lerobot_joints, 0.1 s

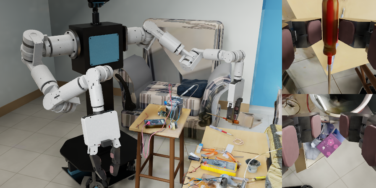R joints 152 -89 61 66 21 -110 -146, 666 -387 157, 24 -4 -97, -16 -99 0, 42. L joints -141 -65 117 -53 -37 97 -15, 616 634 94, 0 0 -100, 16 -99 0, 23. Torso joints 22. Base. Camera 1632 -1011 956, -72 60 -34, 64 77 0
{"right_j1.pos": 152.0, "right_j2.pos": -89.4, "right_j3.pos": 60.9, "right_j4.pos": 66.0, "right_j5.pos": 21.0, "right_j6.pos": -109.5, "right_j7.pos": -146.2, "right_grip.pos": 41, "left_j1.pos": -141.4, "left_j2.pos": -64.8, "left_j3.pos": 117.2, "left_j4.pos": -53.3, "left_j5.pos": -37.3, "left_j6.pos": 96.9, "left_j7.pos": -15.4, "left_grip.pos": 22, "t1.pos": 22.2, "forward.pos": 0.0, "left.pos": 0.0, "turn_left.pos": 0.0}

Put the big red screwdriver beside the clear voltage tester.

{"right_j1.pos": 152.0, "right_j2.pos": -89.4, "right_j3.pos": 60.9, "right_j4.pos": 66.0, "right_j5.pos": 21.0, "right_j6.pos": -109.5, "right_j7.pos": -146.2, "right_grip.pos": 44, "left_j1.pos": -141.4, "left_j2.pos": -64.8, "left_j3.pos": 117.2, "left_j4.pos": -53.2, "left_j5.pos": -37.3, "left_j6.pos": 96.9, "left_j7.pos": -15.4, "left_grip.pos": 21, "t1.pos": 22.2, "forward.pos": 0.0, "left.pos": -0.2, "turn_left.pos": 0.0}
